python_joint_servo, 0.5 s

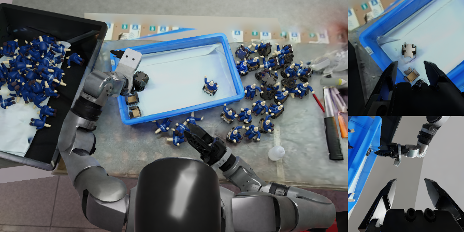R joints -13 -58 69 -29 -86 36 -31, 194 -21 165, 58 77 25, -55 14 82, 59. L joints -57 44 -27 13 -64 77 9, 364 141 68, 45 -22 -87, -43 -90 0, 54. Camera -13 6 899, 31 2 -95, 4 -100 0
right.servo_j([-0.227, -1.010, 1.211, -0.506, -1.495, 0.628, -0.541])
right.gripper.move(0.059)
left.servo_j([-1.003, 0.773, -0.468, 0.223, -1.122, 1.336, 0.152])
left.gripper.move(0.054)

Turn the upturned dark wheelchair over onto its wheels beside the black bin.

right.servo_j([-0.179, -1.000, 1.176, -0.508, -1.517, 0.602, -0.549])
right.gripper.move(0.060)
left.servo_j([-1.023, 0.772, -0.476, 0.220, -1.128, 1.328, 0.147])
